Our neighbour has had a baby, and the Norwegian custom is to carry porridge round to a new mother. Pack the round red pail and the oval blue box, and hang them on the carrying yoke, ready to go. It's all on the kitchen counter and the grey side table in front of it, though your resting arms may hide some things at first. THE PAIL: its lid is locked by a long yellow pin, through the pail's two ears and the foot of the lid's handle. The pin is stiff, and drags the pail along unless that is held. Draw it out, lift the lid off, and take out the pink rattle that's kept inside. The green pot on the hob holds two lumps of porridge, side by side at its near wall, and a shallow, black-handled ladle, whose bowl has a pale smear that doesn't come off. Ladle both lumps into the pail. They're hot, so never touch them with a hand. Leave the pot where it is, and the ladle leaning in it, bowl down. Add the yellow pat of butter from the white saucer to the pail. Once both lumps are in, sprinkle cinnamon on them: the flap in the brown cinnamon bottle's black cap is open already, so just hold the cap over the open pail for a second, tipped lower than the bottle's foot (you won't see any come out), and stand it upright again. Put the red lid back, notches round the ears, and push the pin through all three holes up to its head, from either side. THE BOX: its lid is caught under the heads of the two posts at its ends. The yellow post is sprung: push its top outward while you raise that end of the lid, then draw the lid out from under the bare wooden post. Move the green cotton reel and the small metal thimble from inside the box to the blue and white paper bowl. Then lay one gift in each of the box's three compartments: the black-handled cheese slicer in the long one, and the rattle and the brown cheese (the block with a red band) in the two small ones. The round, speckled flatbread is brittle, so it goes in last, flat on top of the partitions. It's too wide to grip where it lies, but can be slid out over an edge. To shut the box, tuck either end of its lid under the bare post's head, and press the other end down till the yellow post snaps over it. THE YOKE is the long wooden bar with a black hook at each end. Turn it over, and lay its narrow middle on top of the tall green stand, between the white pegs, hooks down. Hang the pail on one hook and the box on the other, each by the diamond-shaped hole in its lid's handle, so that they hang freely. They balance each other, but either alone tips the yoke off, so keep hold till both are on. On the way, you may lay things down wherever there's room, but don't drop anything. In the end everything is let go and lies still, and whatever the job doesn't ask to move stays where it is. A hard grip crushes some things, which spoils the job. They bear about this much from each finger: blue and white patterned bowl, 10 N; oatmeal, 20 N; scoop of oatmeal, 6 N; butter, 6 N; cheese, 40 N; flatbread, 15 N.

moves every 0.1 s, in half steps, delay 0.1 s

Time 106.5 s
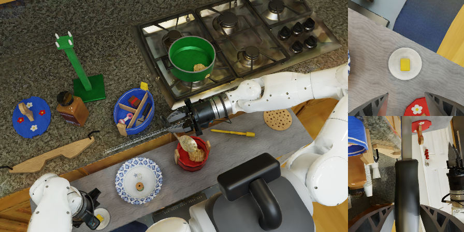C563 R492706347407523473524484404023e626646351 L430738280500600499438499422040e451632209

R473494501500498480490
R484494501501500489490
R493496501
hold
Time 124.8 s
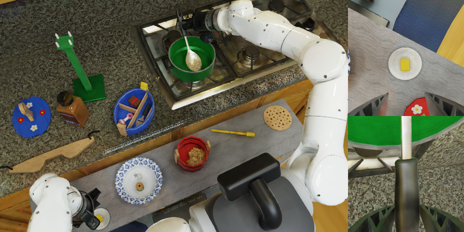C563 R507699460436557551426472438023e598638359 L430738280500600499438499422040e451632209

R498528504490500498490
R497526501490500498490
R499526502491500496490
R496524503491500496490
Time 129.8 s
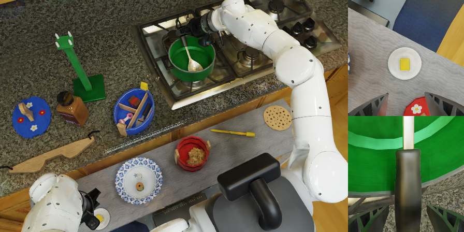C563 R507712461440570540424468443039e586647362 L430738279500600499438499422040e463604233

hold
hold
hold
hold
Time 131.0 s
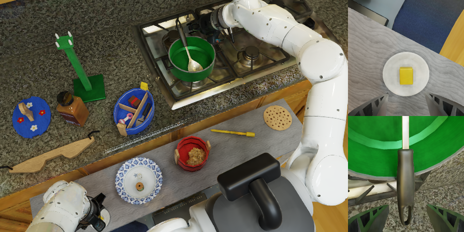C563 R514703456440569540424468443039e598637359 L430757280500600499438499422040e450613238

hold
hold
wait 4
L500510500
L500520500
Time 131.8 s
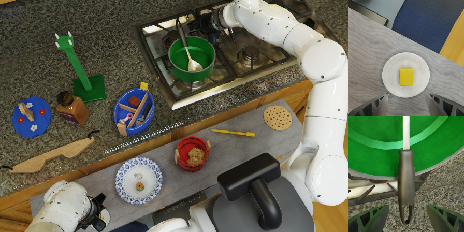C563 R515703456440569540424468443039e598637358 L430758280500600499438499422040e448615239

L501534498
L499544497
L502544496
L501540498501498498500
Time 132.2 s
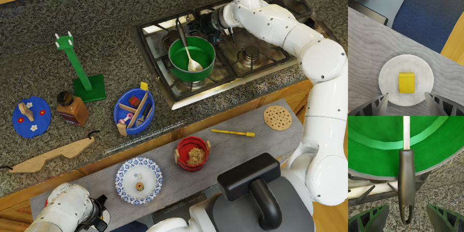C563 R515703456440569540424468443039e598637358 L429765280500600499438499422040e444619240

L500530500
L501520498
L500510500500500500480
L500502500500500500480
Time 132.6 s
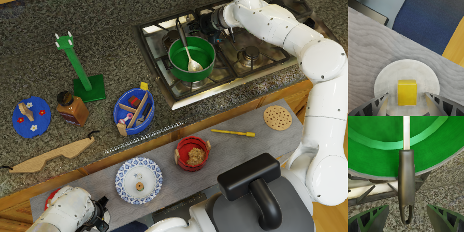C563 R515703456440569540424468443039e598637358 L430771279501600500438500421036e441624240

L500500500499500502489
hold
hold
hold
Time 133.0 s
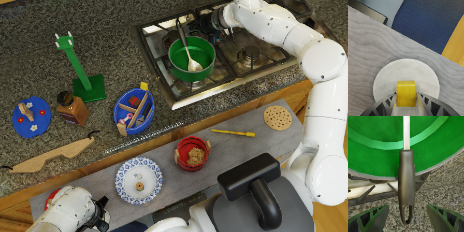C563 R515703456440569540424468443039e598637358 L429771280500600499439499421022e441624240

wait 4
L500478500
L501456503
L514422518502498501500
L529402527502496501500
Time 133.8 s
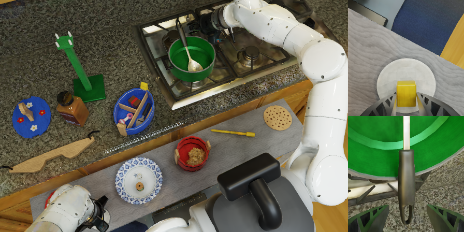C563 R515703456440569540424468443039e598637358 L431765280501600499439499421022e445619240

L544400538502496501500
L555408548502494501500
L565416555501492503500
L570422558501494503500
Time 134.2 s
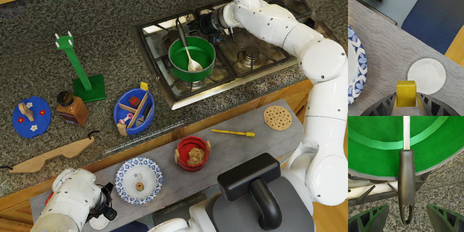C563 R515703456440569540424468443039e598637358 L441746287501600499444500417022e458606240

L576436563501494503500
L580448565501492503500
L585464567501492503500
L590476567499492502500
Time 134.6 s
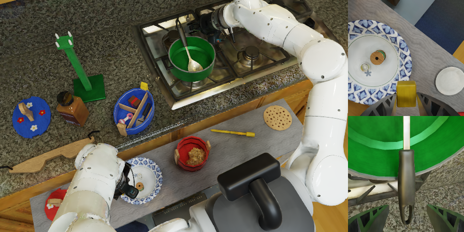C563 R515703456440569540424468443039e598637358 L457734300501600500452501412022e470599246

L592488568499492502500
L590494572501490503500
L593500571499490502500
L594504569500492500500
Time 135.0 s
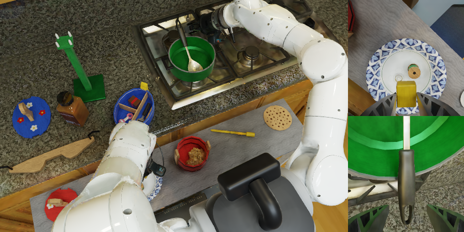C563 R515703456440569540424468443039e598637358 L476731313501600500461500408022e479596259

L595510571500492500500
L595514571500490500500
L595518570500490500500
L595522570500490500500
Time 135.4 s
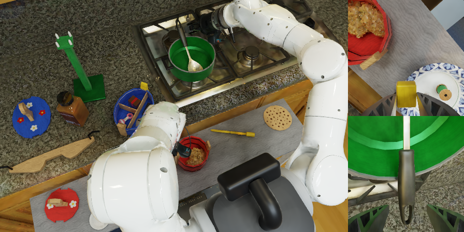C563 R515703456440569540424468443039e598637358 L495734327501600500469500405022e488597274

L589524564500490500500
L584526562500492500500
L561520544500494500500
L541512530
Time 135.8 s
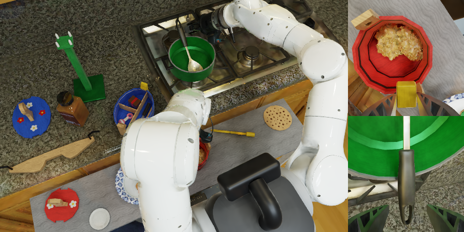C563 R515703456440569540424468443039e598637358 L512739340501600500477500403022e496603287

L517506515
L506502505
hold
hold
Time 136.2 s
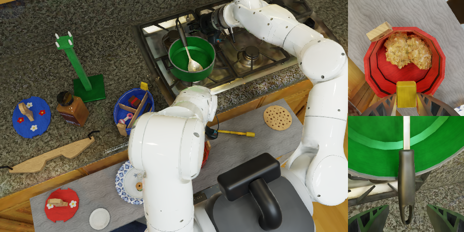C563 R515703456440569540424468443039e598637358 L516740342501600500477500403022e499605291

hold
L495512502502498510500
L491528500504498520500
L492544498502502523500
L490554498502502523500e513536544
L491556500502500514500e481540549
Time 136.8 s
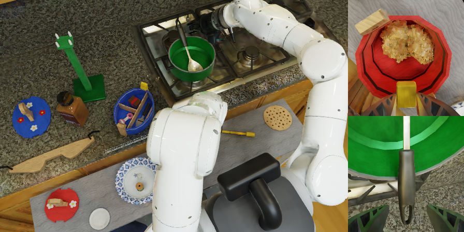C563 R515703456440569540424468443039e598637358 L513746343487599502478499402022e505608294

L502556496
L496552500
L488552501e467540537
L488548501e456542537
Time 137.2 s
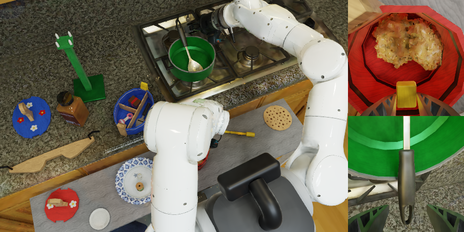C563 R515703456440569540424468443039e598637358 L512757343483598503478499402022e502615303

L499546497
L498532499
L495522502e473526516
L496510503e472518511
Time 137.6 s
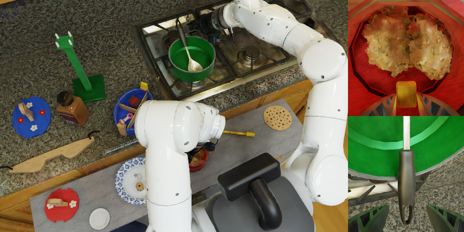C563 R515703456440569540424468443039e598637358 L511765343483598503478499402022e497621308

L504504497
hold
hold
hold
L500500500500500500509
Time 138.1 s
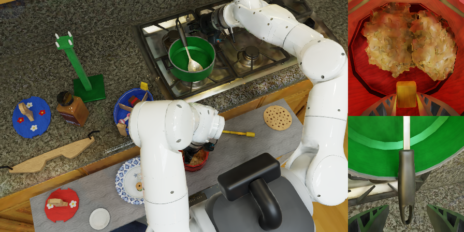C563 R515703456440569540424468443039e598637358 L511766343483599503478499402022e494623309

L500500500500500500509
L500500500500500500506
hold
hold
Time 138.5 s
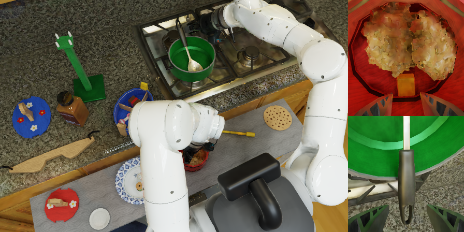C563 R515703456440569540424468443039e599637358 L511766343483599503478499402030e494623309

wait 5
R518500486504492500500 L503480499
R534500474507484499500 L507460499
R562498448512476499500 L514420502
R579498427516468499500 L518392500e483442448
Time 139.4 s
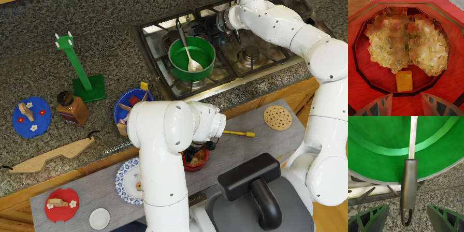C563 R520703452438568538429471436039e605636356 L512760342483599502478498402031e493620306

R588500407513468500500 L516380503503504499500e481438438
R587500400512470499500 L514384502503506499500
R583496395512472499500 L484402501503518499500
R581496395511474501500e604518421 L455420501503530499500
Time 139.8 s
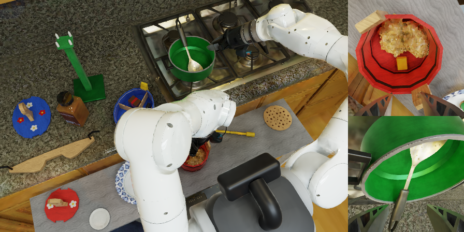C563 R538703433432567530445481419039e628636345 L513738342484599502474498403031e490608294

R576502392510474502500e599538417 L416438491502542501500
R577512393511476501500 L390446490502552501500
R566520407508482502500 L377450484500554500540
R531514435505488504500 L426470489500530500540
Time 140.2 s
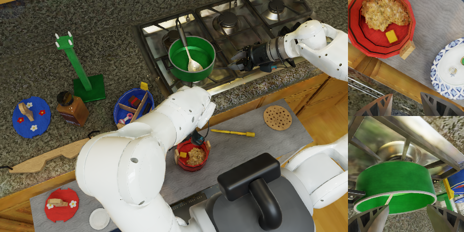C563 R555705413429566523460489409039e647643329 L496725341486599509442499418037e478602278

R540526426505484503500e513452444 L428472488501530498539
R563550410507482499500e500414436 L401466495506534487520
R580574405505484494500 L377462499509522476508
R571586407503486495500 L378474504514502462500
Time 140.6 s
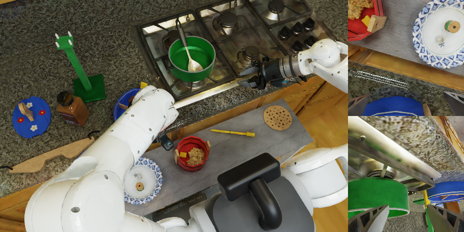C563 R566713395425563517474495404039e651638316 L474717339497599515423507437083e460606259

R563592410504488497500 L380480514517484450500
R559596413504490497500 L394490518516470448500e426578436
R558596415502490496500e491482500 L406496522514462447500e446568459
R549584424501490498500e491490509 L420502520513460449500
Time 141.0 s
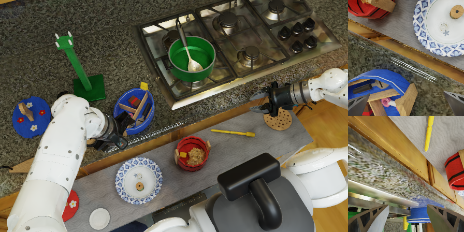C563 R576729380424564513482499402039e651633311 L456714342525593526438536430083e443620245

R545576433501492498500 L424508519511456450500
R530552455 L435508520510458451500
R522536468500498500500 L438510519509456453500
R511516485 L442512519506456454500
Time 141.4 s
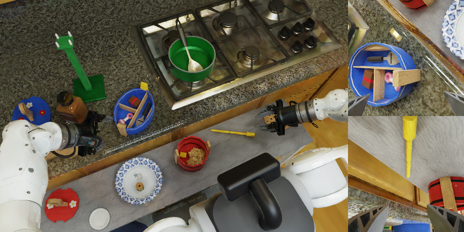C563 R583742368424564511487501401039e650632313 L443715347546577544479558421083e436632241

R504506495 L443514517506458454500e476564484
Re492492512 L441514516508456455500e478568481
Re490490511 L442512519509456453500
L444510520509458453500
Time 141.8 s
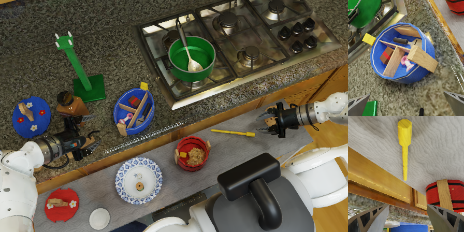C563 R584744367424564510487500401039e650632314 L432717351552557564524562425083e432644238

L443514517507456452500
L444514515507456452500e492550485
L446514516506458454500e495546487
L445512518508458455500
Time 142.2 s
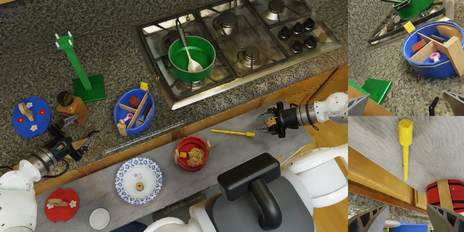C563 R584744367424564510487501401039e649632314 L421718355545535582565550443083e430652236

L445512518508458455500
L447516515506458454500
L448516515507458452500
L457514517507462457500
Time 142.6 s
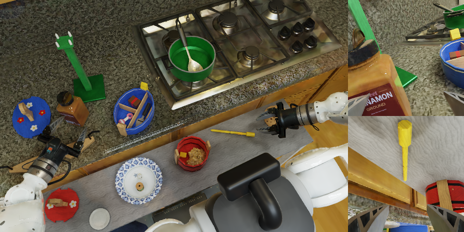C563 R584744367424564510487501401039e649632315 L409720359526517595592525471083e429658235

Re494494508 L460516514505466461500
Re493494510 L473510509505476471500
L486508507501484483500
L493502506502492492500
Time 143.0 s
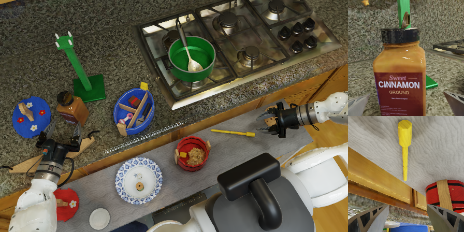C563 R584744367424564510487501401039e648631315 L401722361507509599600502492083e429660236

hold
hold
hold
hold
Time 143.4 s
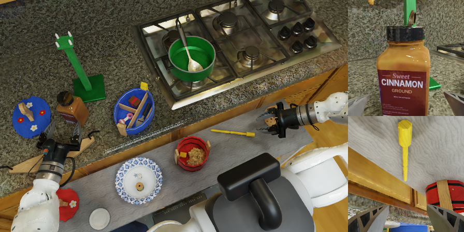C563 R584744367424564510487501401039e648631315 L401722362505508600600500495083e429660236

hold
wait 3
L499500515500502500500
L499502530500504500500
L503506546
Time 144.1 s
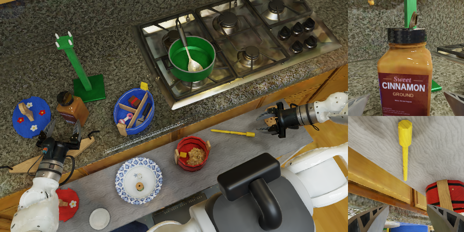C563 R584744367424564510487501401039e648631316 L401722364506508600600500494083e429660239

L503510550
L504510548
L502508543
L502506529
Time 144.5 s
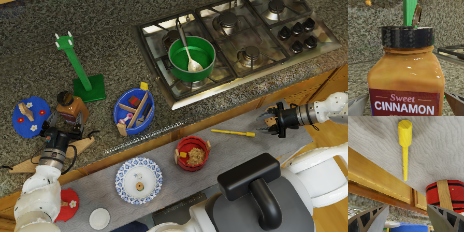C563 R584744367424564510487501401039e648631316 L401723374507508599600500493083e428660249

L501504521
L498504510498500499477
L498504504498500499477
L498502499500500500485
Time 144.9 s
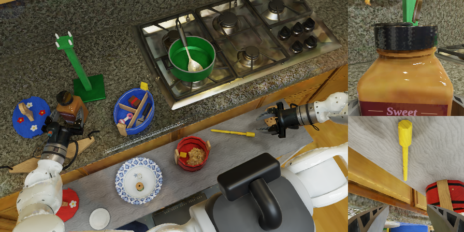C563 R584744367424564510487501401039e648631316 L401723378508508599600500492074e428660253

L501502498500500500489
L500504500500500500489
L500502500500500500489
hold
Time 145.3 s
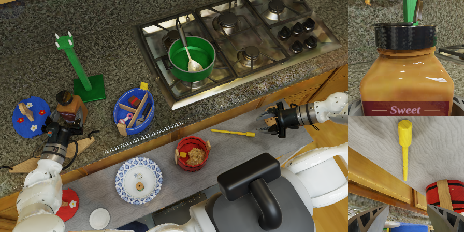C563 R584744367424564510487501401039e648631316 L401723378508508599600500492071e428660253

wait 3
L501482498
L501462498
L519428498503504504490
L536400499506508507490
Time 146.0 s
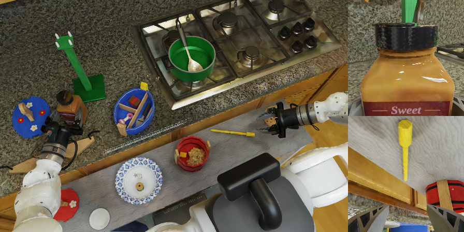C563 R584744367424564510487501401039e648631316 L403720376509510599600500491071e428658249

L569394495511514510490
L591398490514516513490
L605406488513520515490
L605402488514520513490
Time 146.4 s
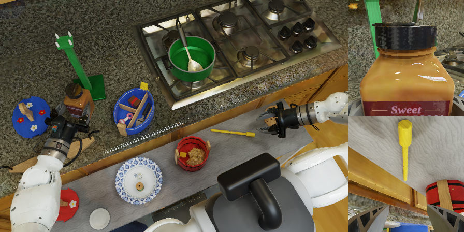C563 R584744367424564510487501401039e648631316 L418705374519508598598510481071e430656236

L606402486514520513490
L610404488515520514490
L620416486517524515490
L626432482516526517490
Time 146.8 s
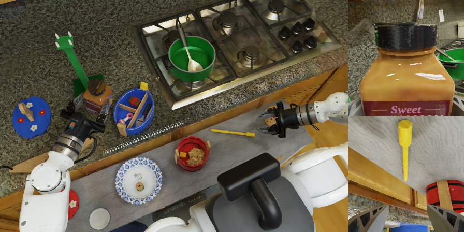C563 R584744367424564510487501401039e648631316 L443689370534505594591523465071e434669222

L627470480514524518490
L627498479512524517490
L620536480510524516490
L616556480511524514490
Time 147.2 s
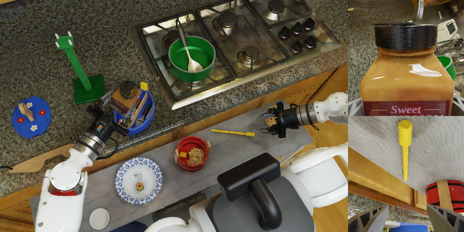C563 R584744367424564510487501401039e648631316 L465688367548503588581537455071e435671221

L609576481505522513490e470364587
L605588479502520514490
L605592479503520512490
L605584479505520509490
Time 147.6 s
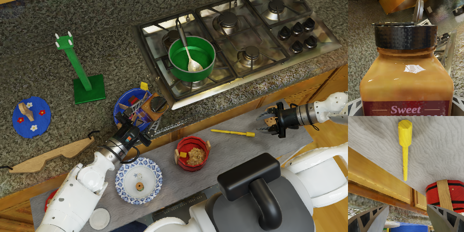C563 R584744367424564510487501401039e648631316 L486703363560504580568549446070e430653236

L592570484505518509490
L579558487505516509490
L552536494505510504490
L535522497504506502490
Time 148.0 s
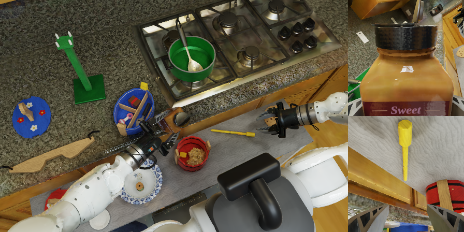C563 R584744367424564510487501401039e648631316 L503717360569507572557556440070e428653251

L514508502
L505498503
L497492505
L498492504
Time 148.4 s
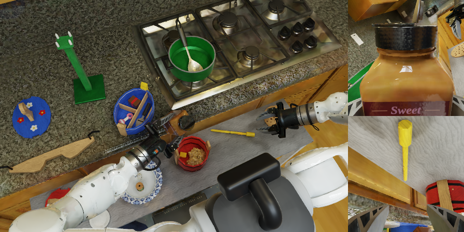C563 R584744367424564510487501401039e648631316 L507720359570507571555557439070e428655255

L498492504
L500492504
L500492504
L499496502
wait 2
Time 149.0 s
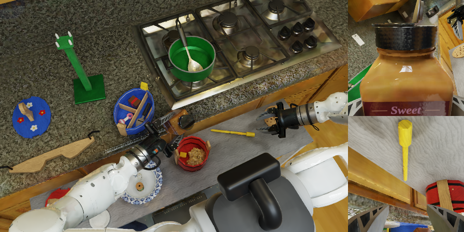C563 R584744367424564510487501401039e648631316 L506719359570506571556557440070e428655255

hold
L500500500509500509490
L500502500516500517490
L499508502531498528490
L500512500542500538490
L498514499545498541490
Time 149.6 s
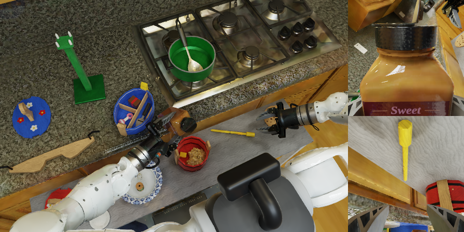C563 R584744367424564510487501401039e648631316 L507720360570505572544576452070e428657254

L497512501546498544490
L502510496546498542490
L503512495546498542490
L507514490544500543490
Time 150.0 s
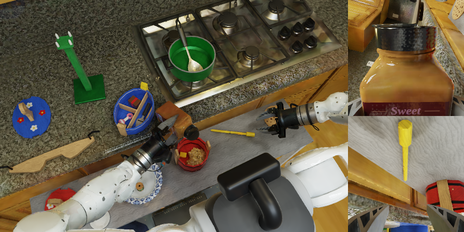C563 R584744367424564510487501401039e648631316 L507722359568502574515597483070e428661255

L510512489544500543490
L510510489544500538490
L510512487540500537490e503508526
L508510493527500526490
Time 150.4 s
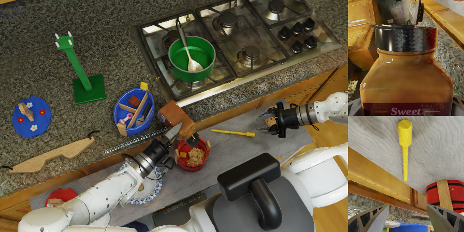C563 R584744367424564510487501401039e648631316 L509723357568499574484597516070e428663258

L506508492516500517490
L502504496509498509490
L501504498
hold
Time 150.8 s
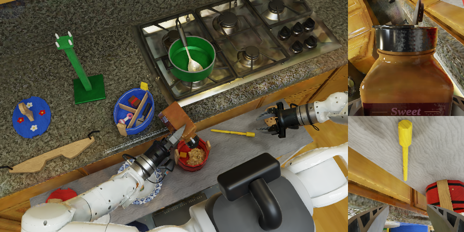C563 R584744367424564510487501401039e648631316 L509724356568498574474593527070e428664260

hold
hold
hold
hold
hold
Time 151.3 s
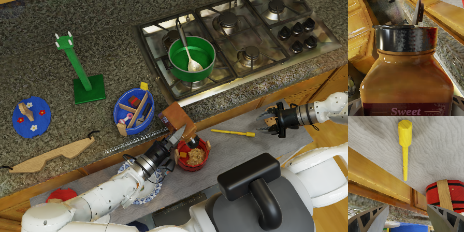C563 R584744367424564510487501401039e648631316 L509724356568498574474593527070e428664260

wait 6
L497498501491500491490
L496496505482500482490
L490492511470500470490
L487488514461500461490
L487484514459500461490
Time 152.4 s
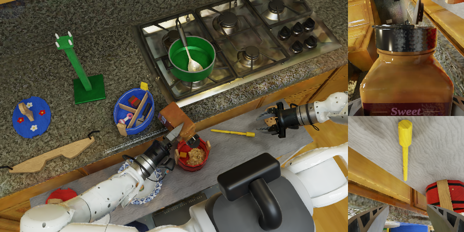C563 R584744367424564510487501401039e648631316 L509725357567500574490599509070e428663259

L490484513458500458490
L491484509456500457490
L492484507456500457490
L496482505456500457490
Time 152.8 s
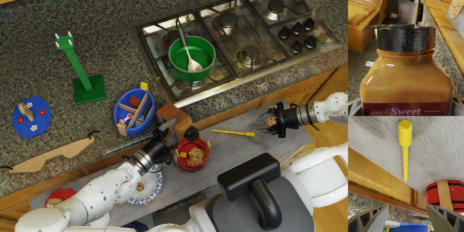C563 R584744367424564510487501401039e648631316 L507723359568503573522595476070e428660256

L497482501456500457490
L493478501458500458490e504468502
L485476504460498459490e505462504
L469470505469496468490
